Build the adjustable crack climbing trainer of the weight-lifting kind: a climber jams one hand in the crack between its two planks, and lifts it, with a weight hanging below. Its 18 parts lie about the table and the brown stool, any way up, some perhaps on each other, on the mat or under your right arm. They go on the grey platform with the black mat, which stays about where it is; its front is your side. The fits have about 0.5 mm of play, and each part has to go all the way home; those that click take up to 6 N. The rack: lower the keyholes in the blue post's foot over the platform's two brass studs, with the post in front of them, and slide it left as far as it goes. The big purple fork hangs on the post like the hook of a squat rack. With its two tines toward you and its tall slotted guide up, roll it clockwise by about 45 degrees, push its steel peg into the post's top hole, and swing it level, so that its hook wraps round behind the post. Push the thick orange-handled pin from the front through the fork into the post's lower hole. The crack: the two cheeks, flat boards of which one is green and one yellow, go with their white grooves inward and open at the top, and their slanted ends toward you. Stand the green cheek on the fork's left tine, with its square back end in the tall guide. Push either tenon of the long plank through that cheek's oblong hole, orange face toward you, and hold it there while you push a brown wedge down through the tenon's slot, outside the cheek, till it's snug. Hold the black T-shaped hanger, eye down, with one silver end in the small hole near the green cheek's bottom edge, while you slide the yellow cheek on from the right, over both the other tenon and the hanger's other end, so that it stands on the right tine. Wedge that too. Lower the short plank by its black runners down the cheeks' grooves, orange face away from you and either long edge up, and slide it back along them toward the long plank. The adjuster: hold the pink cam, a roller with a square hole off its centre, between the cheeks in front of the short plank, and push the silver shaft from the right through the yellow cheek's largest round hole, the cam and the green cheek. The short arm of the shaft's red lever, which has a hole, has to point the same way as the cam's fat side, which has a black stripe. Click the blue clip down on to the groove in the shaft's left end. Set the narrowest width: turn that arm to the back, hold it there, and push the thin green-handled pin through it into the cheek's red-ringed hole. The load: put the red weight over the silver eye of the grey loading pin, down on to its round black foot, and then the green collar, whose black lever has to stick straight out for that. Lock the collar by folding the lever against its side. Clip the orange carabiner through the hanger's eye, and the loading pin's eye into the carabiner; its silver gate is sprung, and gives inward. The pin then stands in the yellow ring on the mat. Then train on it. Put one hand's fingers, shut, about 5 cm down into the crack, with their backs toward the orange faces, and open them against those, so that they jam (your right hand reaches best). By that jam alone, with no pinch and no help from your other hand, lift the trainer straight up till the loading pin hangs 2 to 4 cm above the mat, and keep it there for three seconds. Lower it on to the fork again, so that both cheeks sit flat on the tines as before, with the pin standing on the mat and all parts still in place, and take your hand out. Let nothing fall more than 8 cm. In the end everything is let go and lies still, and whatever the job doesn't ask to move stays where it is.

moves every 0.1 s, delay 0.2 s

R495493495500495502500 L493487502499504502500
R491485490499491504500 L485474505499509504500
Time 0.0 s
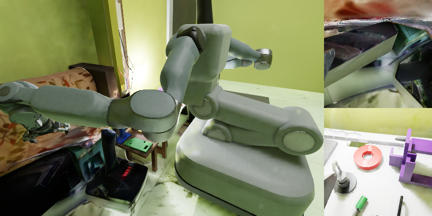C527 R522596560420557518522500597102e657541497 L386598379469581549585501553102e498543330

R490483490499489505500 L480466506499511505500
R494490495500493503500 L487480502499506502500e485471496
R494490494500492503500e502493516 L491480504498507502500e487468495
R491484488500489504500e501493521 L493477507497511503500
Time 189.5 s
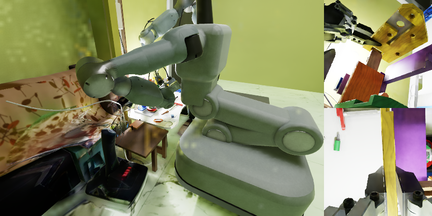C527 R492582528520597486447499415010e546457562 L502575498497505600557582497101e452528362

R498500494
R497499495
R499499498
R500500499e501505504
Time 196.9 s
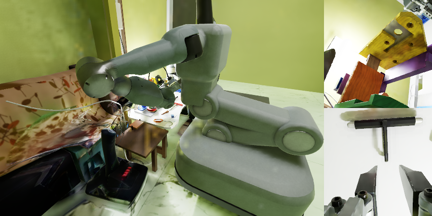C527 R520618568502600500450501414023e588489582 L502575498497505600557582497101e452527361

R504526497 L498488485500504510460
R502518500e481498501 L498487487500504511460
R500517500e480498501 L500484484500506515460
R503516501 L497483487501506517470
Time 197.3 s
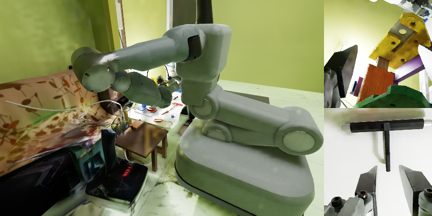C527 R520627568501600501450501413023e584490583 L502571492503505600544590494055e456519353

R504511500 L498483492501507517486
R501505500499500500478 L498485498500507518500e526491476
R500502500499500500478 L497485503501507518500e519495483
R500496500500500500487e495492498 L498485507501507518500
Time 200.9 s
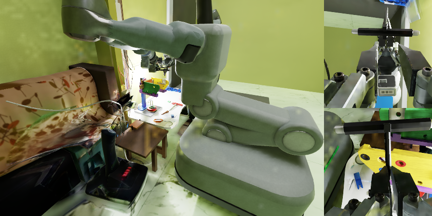C527 R505569528480552417403501524005e597484579 L498553509530553579405507531021e450490365

R499494495497503499497
R499494495497503499497
R499494495497503499497e503497498
R499494495497503499497e502497498
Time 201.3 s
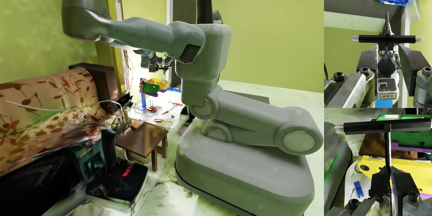C527 R505566526477550416404504529005e599485579 L498553509530553579405507531021e450490365

R500497497
R500499498
hold
hold
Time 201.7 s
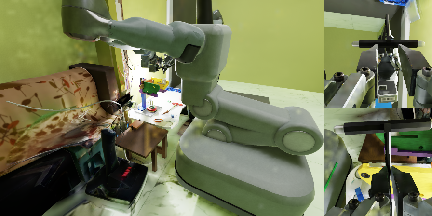C527 R504565525475548416405506532005e600484578 L498553509530553579405506531021e450490366

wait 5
L502506509501500500500
L504510516502500499500
L505512517
L502511514501500499500
L501507508
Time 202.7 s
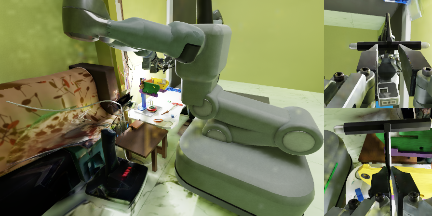C527 R504565525475547416405506532005e600484578 L500555513530552580405506532021e447490370

L501506506
L501505507
L502505507
L501504507
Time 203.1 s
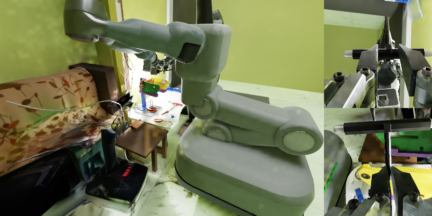C527 R504565525475547416405506532005e600484578 L501557517531551580406506532021e445491376

L501504506
L501504506
L501504506
L501502504
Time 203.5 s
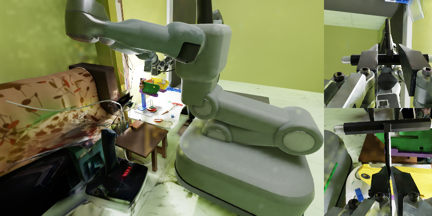C527 R504565525475547416405506532005e600484578 L502559519531551580406506532021e443491380

L500501502500500499480e499506501
L499500501500500499480e499506499
L498501501500499500488
L499500500500499500496
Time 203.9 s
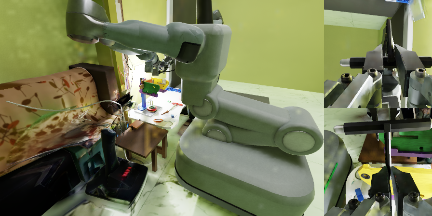C527 R504565525475547415405507532005e600484578 L502560520531551580406506532009e442492382

L500500500500500499496
L500500500500500499496
hold
hold
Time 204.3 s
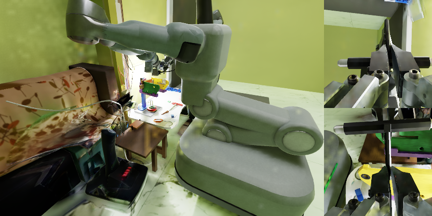C527 R504565525475547415405506532005e600484578 L502560521530551580405506532006e442493382

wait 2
R500500500500500500514
R500500500500500500514
R500500500500500500512
hold
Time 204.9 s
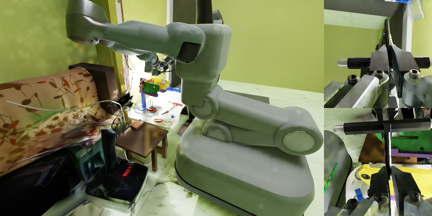C527 R504565525475547415405506532010e600484578 L502560521531551580405506532006e442493382

hold
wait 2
R502497505
R503495509
R501496508
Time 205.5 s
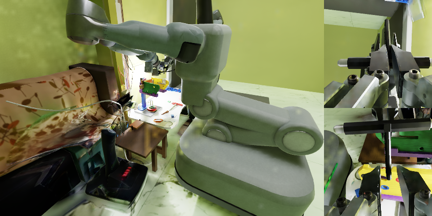C527 R505564525475547415405506531018e600484578 L502560521531551580405506532006e442493381

R501497507
R502497506
R502497507
R502497506
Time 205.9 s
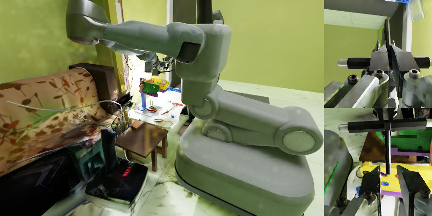C527 R505563528475547415405506531018e602485578 L502560521531551580405506532006e442493381

R501497506e498493498
R501497505e497491498
R502498505
R501499503
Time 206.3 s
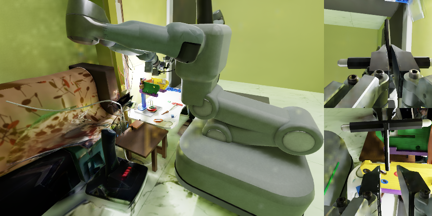C527 R506561530475547415405506532018e602484578 L502560521531551580405506532006e442493381

hold
hold
hold
R491498502495505497500 L497497498495494499496
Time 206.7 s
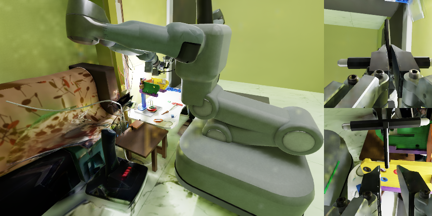C527 R506561531475547415405506532018e602483577 L502560521531551580405506532006e442493382

R482497504490509494500 L494494496490487497496
R479499506489511493540 L497491496489487498496
R478499506490511492540 L497493496489487499496
R478498506490511492540 L495495497489487499496
R478498506489511493540 L496497496490487499496e500486519
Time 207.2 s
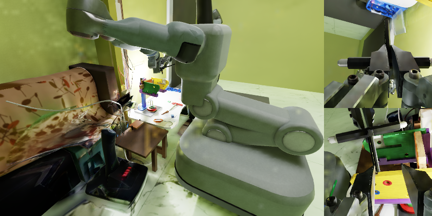C527 R499559533467537413411519542038e597483579 L499559519519561577402515512006e443488384

R479499506489511492540 L494499497490487499496e500487521
R479499506489511492530 L496500497489487498496
R487499503494507496515 L493500498489486498496
R497502501499502498505 L491501498490486499496
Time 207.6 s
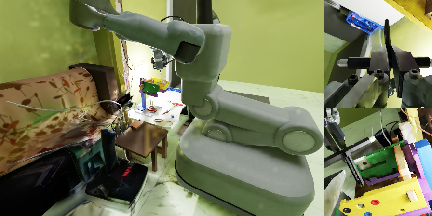C527 R490558535456527414422536551092e593484580 L496559517507573568403519489006e443482392

L491503498489486499496
L492504498489485498496
L491503500490485498496e503493527
Re503505501 L491504499489486498496e502497526
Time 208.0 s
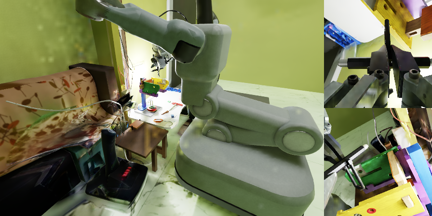C527 R488558535454526415425539553101e592484580 L494562514497584554409519464006e444475403

Re504505501 L493506499489486497496
L492507499489485498496
L491510498489485498496
L491511498489485498496
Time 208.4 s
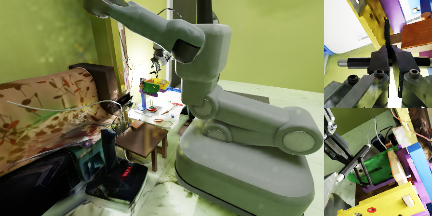C527 R488558535454526415425540553101e593485581 L491565512490592538419515443006e446473414

L491513498489486498496
L493513498490488498496
L494510499493491498496
L495508499495493499496
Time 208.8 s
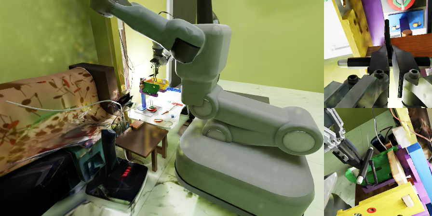C527 R488558535454526415425539553101e593485581 L488570511488597520434507425006e448471424

L496508499496494499496e506494510
L498508499496496499496e507492509
L496505499497496500496
L497505499497496500496
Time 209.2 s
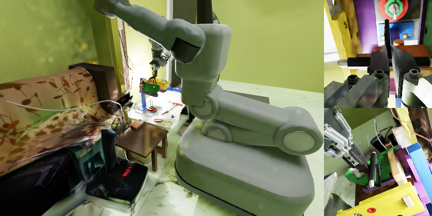C527 R488558535454526415425539553101e593485581 L487573510489599512442503419006e449472429

L497505499496496500496
L498506499496497500496
L498503500e504495504
Le503494501
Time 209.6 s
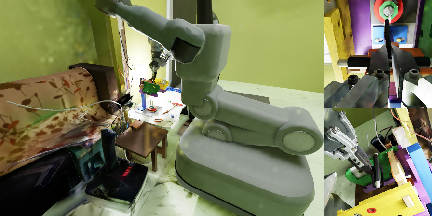C527 R488558535454526415425539553101e593485581 L486575510489599506447500415006e450471431

hold
hold
hold
hold
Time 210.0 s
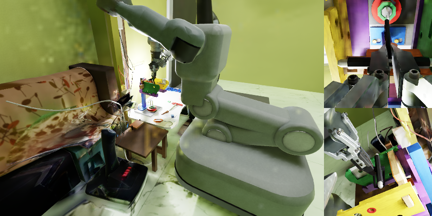C527 R488558535454526415425539553101e593486581 L485576510489599505447499415006e451470433

hold
L500502500
L500505500
L499506500
L500507500
L500507500
L500507500
L499510500
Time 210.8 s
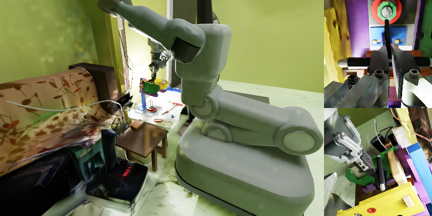C527 R488558535454526415425539553101e593486581 L485578510489599505447498415006e451471433

L500514500
L500517499
L500517499
L500517499
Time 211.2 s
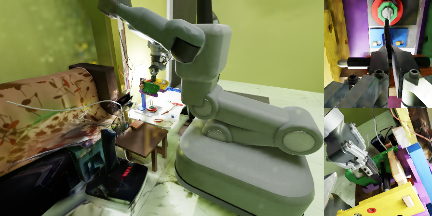C527 R488558535454526415425539553101e593486581 L485582510489599505447499415006e450473435

L501516499
L500510499e494514500
L500509499e493515499
L501509500
